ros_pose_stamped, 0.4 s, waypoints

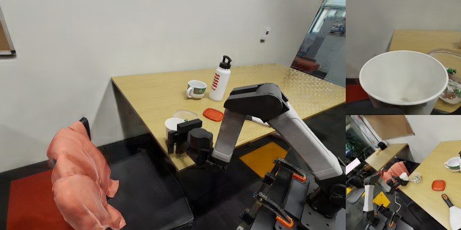R 501 31 21, 93 -34 -17, -34 -94 5, 68. Camera 173 519 534, 49 -68 -55, -74 -65 14
pose: {position: {x: 0.5010, y: 0.0307, z: 0.0213}, orientation: {x: 0.755, y: -0.115, z: 0.632, w: 0.129}}
gripper: {position: 0.0676}

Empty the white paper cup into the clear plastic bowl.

pose: {position: {x: 0.5008, y: 0.0307, z: 0.0192}, orientation: {x: 0.750, y: -0.123, z: 0.638, w: 0.126}}
gripper: {position: 0.0740}
